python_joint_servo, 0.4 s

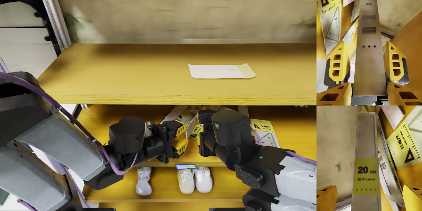R joints 37 38 6 6 23 102, 240 -125 98, 89 20 -41, -40 -6 -91, 67. L joints -56 82 9 64 3 -112, 190 -62 120, 52 -84 -16, 40 8 91, 34. Camera -155 6 526, 76 1 -65, 0 -100 -1
right.servo_j([0.653, 0.660, 0.100, 0.100, 0.397, 1.786])
right.gripper.move(0.067)
left.servo_j([-0.970, 1.434, 0.154, 1.119, 0.044, -1.957])
left.gripper.move(0.034)

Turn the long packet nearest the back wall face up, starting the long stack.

right.servo_j([0.711, 0.813, 0.130, 0.222, 0.470, 1.808])
right.gripper.move(0.068)
left.gripper.move(0.027)
